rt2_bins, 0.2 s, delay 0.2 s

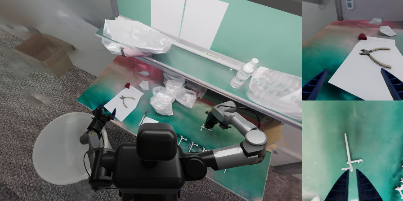R 302 -410 74, 0 1 -100, -88 48 0, 13. L 434 313 82, 92 -28 -27, -29 -96 0, 102. Camera -96 1 1185, 48 -1 -88, 0 -100 1

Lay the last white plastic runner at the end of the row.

0 128 128 127 128 129 128 225 128 128 128 128 128 128 0
